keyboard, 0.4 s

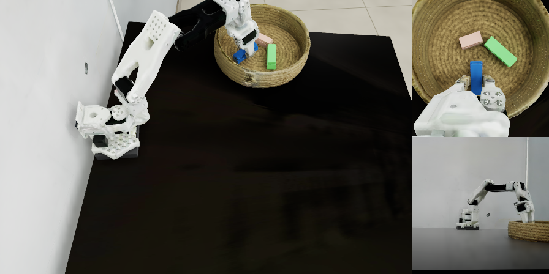R 89 519 490, 22 96 18, 58 2 -82, 18. Camera 553, 0 88 47, 100 0 0

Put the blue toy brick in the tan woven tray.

> r1 w1 x18
